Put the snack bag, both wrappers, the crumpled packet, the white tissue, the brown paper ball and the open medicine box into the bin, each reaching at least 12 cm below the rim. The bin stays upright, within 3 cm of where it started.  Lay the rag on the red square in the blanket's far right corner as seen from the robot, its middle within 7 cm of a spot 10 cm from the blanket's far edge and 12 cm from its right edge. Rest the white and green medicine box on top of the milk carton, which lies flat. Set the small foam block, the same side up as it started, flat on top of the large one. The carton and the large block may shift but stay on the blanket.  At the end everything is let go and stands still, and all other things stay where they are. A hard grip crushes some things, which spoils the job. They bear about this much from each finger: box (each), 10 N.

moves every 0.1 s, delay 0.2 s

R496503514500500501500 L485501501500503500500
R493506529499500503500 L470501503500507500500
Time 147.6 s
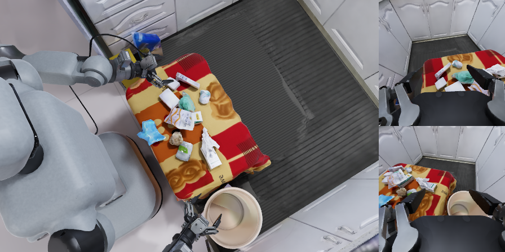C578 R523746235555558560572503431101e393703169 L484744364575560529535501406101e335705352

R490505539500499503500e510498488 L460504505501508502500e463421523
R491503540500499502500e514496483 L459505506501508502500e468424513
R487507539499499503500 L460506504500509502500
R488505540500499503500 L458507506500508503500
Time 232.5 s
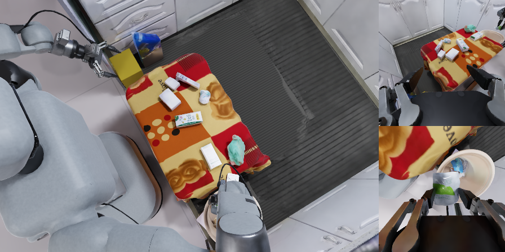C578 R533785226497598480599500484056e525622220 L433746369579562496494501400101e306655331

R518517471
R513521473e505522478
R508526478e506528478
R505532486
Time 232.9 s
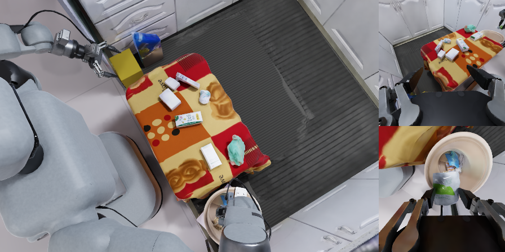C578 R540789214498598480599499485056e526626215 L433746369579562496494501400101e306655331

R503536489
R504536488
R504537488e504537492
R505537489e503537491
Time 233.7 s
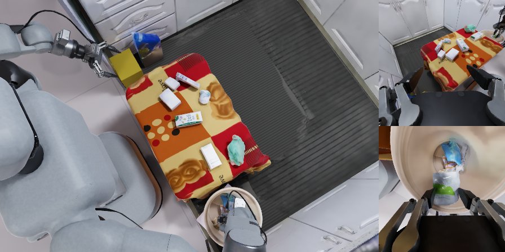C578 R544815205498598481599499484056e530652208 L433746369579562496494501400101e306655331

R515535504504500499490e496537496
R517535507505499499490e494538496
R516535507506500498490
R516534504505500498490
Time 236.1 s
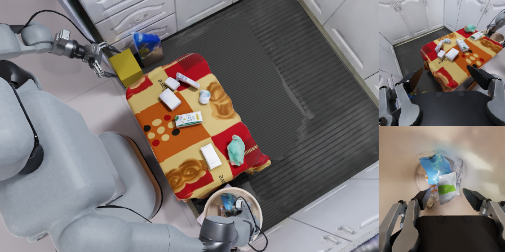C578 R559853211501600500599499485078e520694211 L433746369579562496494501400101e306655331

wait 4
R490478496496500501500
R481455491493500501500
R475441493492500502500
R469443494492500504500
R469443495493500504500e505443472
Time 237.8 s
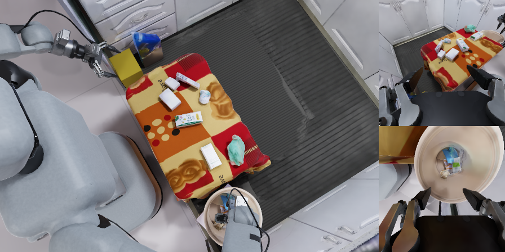C578 R542795210498598483598499483078e524638190 L433746369579562496494501400101e306655331

R495452538504501499500
R495467539503501499500
R495479537502501499500e500481521
R495485535502500499500e503482528
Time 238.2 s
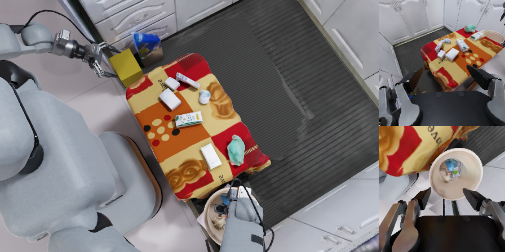C578 R540776224498599489598500480078e519623189 L433746369579562496494501400101e306655331

R496489534502499499500
R495495534502500499500
R495497536502501499500e505493532
R494499537502501500500e505491538
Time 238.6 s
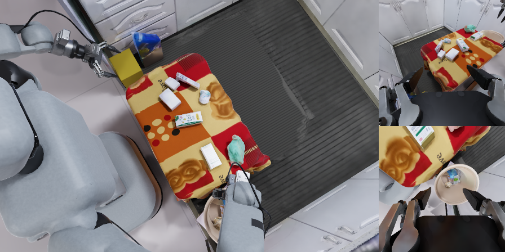C578 R538770238499600492598499479078e520618198 L433746369579562496494501400101e306655331

R496500535502500499500
R496501534
R495500536502500500500e502496535
R496500537502500499500e500494540
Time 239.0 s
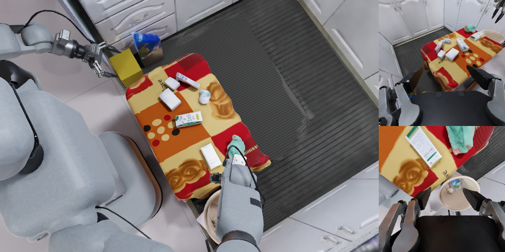C578 R535770253500600496597499477078e522616210 L433746369579562496494501400101e306655331

R498500535502501499500
R497501535
R497500537502501499500e497498535
R497500537502500499500e495496538
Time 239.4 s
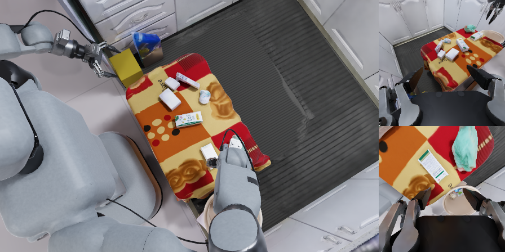C578 R533770268500600499597500476078e522615222 L433746369579562496494501400101e306655331

R498500535502500498500
R498501536
R495500537502501499500
R496500538503501499500
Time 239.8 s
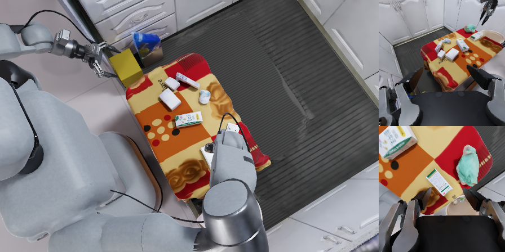C578 R531770282501600502597499474078e521616234 L433746369579562496494501400101e306655331

R497500538
R497500538502500500500
R497500538503501499500
R497500537503501499500
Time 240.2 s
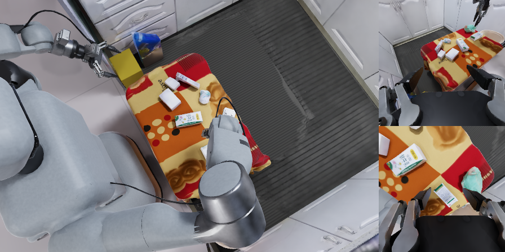C578 R528770297501600505596500473078e521618242 L433746369579562496494501400101e306655331

R496501537502501499500
R497500538502501499500e502516512
R496500538503501499500e503518510
R495501539503501500500
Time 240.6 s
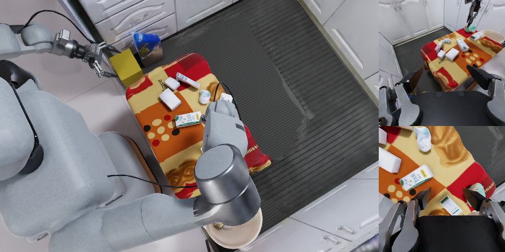C578 R526770312503600508596500472078e519622250 L433746369579562496494501400101e306655331

R495504538502501500500
R496506538503501499500e501522515
R496507536503501499500e502525511
R493510536
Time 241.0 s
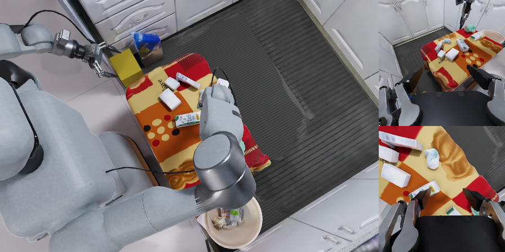C578 R524771327503599512596500470078e519628256 L433746369579562496494501400101e306655331

R493512533502501500500
R495511528e500525511
R497509521502501499500e502524505
R498505513
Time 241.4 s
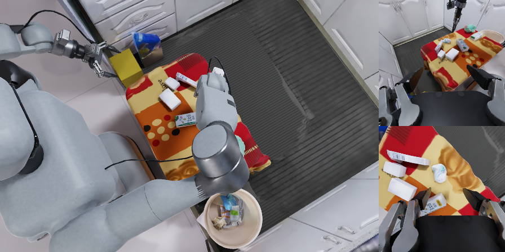C578 R521775340504599514595501470078e519636262 L433746369579562496494501400101e306655331

R499505509
R499506510
R497506511
R499505508501501500500e502514499
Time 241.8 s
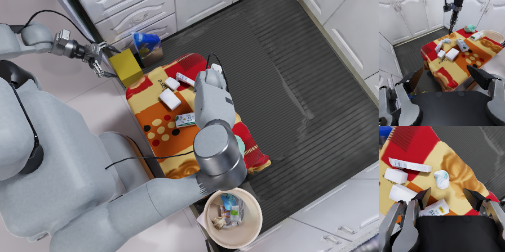C578 R520777345505599516595501469078e519642263 L433746369579562496494501400101e306655331

R500504506e503514497
R499505505
R499504505
R499503505
